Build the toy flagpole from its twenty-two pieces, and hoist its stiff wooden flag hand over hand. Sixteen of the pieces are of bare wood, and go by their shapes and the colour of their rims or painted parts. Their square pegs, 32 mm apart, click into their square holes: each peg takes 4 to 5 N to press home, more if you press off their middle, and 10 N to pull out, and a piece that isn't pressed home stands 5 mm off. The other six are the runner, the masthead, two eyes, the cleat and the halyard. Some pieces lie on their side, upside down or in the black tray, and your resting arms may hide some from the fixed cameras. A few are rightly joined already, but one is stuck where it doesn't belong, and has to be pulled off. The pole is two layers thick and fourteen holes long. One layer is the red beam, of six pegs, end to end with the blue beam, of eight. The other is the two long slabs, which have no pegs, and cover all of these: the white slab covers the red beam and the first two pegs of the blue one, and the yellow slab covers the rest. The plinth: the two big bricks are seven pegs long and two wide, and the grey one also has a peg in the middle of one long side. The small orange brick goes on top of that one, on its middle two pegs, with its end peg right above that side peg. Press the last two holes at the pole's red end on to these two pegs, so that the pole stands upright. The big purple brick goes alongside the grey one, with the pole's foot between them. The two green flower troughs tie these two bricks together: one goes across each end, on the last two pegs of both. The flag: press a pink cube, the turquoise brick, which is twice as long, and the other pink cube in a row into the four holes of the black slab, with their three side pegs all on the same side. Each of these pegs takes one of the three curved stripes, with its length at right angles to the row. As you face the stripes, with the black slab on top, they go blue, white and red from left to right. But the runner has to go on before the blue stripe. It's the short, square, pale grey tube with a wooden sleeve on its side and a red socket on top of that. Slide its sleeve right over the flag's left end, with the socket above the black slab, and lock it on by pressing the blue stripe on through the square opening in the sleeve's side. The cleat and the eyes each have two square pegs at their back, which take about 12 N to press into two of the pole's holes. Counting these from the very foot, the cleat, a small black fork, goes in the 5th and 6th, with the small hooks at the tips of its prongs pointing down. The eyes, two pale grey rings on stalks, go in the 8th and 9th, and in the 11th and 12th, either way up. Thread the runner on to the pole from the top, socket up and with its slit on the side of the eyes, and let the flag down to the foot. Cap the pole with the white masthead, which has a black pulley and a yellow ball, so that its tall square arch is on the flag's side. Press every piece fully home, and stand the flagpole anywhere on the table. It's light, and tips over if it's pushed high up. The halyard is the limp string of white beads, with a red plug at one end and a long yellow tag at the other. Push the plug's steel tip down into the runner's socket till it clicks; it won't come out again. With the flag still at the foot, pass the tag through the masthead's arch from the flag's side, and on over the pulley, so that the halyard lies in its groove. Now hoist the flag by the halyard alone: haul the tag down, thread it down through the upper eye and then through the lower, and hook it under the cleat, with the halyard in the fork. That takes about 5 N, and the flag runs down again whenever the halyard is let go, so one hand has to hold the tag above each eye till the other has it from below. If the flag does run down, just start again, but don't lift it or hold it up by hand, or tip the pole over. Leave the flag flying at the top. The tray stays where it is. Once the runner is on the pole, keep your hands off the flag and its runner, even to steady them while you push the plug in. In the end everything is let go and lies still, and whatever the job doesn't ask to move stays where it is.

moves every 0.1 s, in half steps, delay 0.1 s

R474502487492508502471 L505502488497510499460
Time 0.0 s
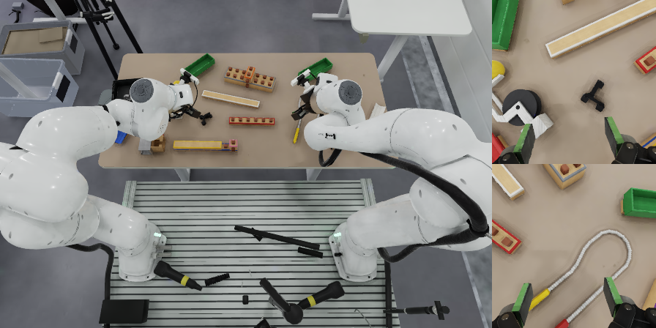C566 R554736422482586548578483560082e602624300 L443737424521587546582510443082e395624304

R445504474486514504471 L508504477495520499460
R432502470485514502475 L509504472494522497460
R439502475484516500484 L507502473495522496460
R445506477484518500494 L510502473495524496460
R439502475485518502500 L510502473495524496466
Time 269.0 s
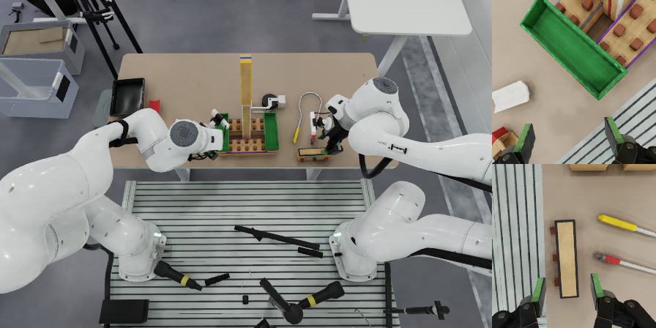C566 R569739380475597500496499600054e647641283 L455738383501592538567528431082e383628280

L438508504486520508500
L437508507487520505500
L435510508488524507500
Re509506504 L435510508488522507500
Re511506503 L434510510488520507500
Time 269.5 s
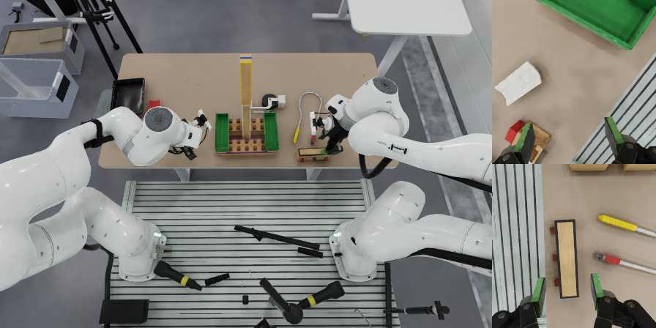C566 R569739380475597500496499600054e647641283 L440741384502596528551523417082e376630279

L433510511487522505500
L434510510489522504500
L435508512489524504500
L433510511487524505500e481502511
L434508513489522504500e483500515
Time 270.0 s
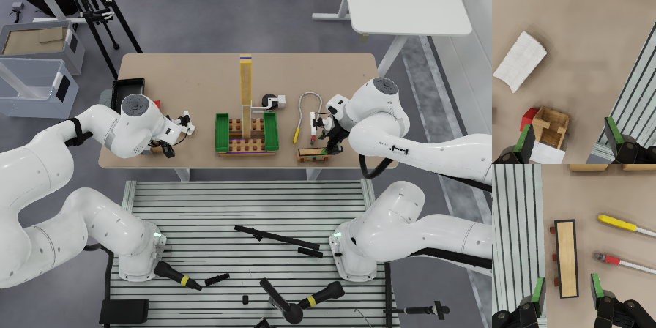C566 R569739380475597500496499600054e648641283 L423743387502598517532516407082e372631279

L436510514489522504500
L437512511488522503500
L436510514488520503500
L461506509492512502500
L472504504495510503500
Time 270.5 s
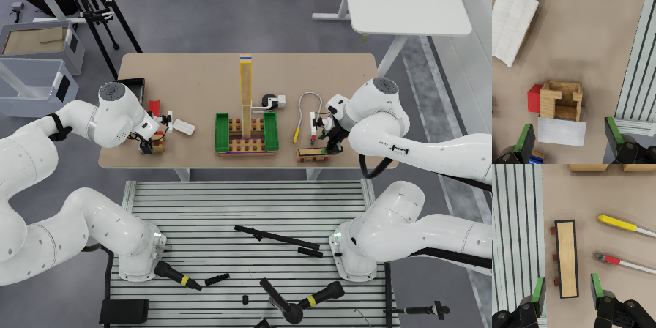C566 R569739380475597500496499600054e648642283 L407746390503600507514507401082e369631282

L471506505494512501500
L466506508493510500500
Re509506504 L474504506494508501500
Re512506505 L483504503497508502500
L483504503497506502500
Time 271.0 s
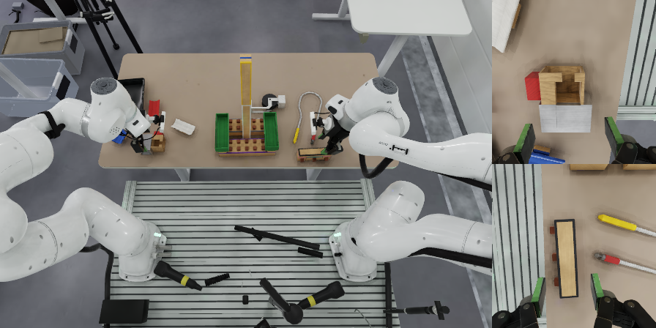C566 R569739380475597500496499600054e648642283 L401747391502600503505503400082e369630285

L483504503496506500500
L483502503497506502500
L486502504497506502500
L488502503
L492502502
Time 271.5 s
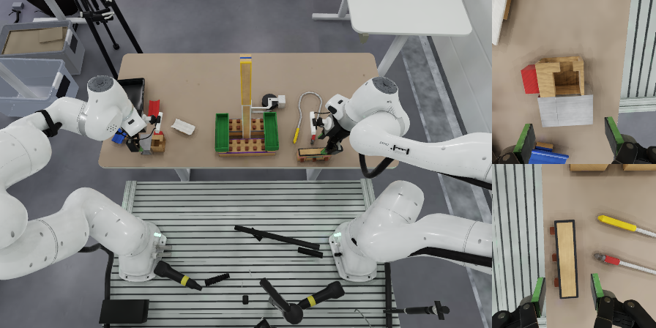C566 R569739380475597500496499600054e649642284 L397747392502600500500500400082e369630286

hold
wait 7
R493522500500502500500
R487538498
R488542500
R490530503
